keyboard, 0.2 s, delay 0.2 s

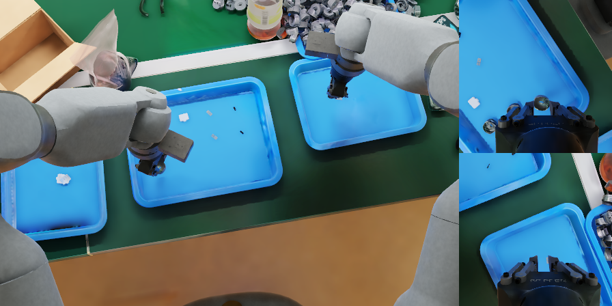R 226 1179 491, -1 100 5, 20 -5 98, 18. L -153 1201 326, 0 100 -1, -41 -1 -91, 27. Camera 1250, 0 96 28, 100 0 0

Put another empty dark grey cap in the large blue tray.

R> d4 f10 w1 q1 L> d1 f9 w1 x11
